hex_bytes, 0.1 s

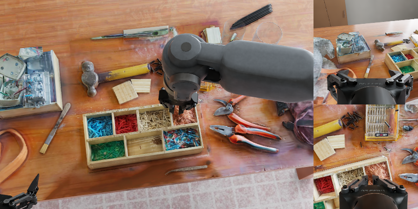R 50 915 328, 0 100 0, 99 0 -10, 12. L -314 828 156, 12 57 81, 99 -1 -13, 102. Camera 986, 0 93 36, 100 0 0

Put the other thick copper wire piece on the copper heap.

7537407ED7FE7FF73AE09800800800800800800000
